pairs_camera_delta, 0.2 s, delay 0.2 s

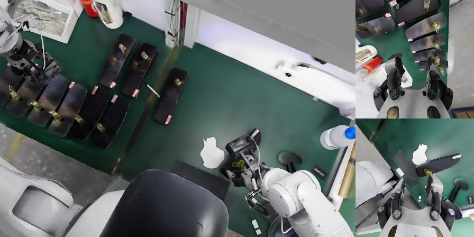R 173 146 1032, -38 -11 92, 86 -42 31, 57. L -396 -140 1032, 18 31 93, -66 74 -12, 57. Camera 1227, 0 -16 -99

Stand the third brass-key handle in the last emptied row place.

R: position x=+35 y=+6 z=-4 rotation rx=+0.2 ry=+0.5 rz=+1.8 grip=+1 | L: rotation rx=+0.0 ry=+0.0 rz=+0.0 grip=+1
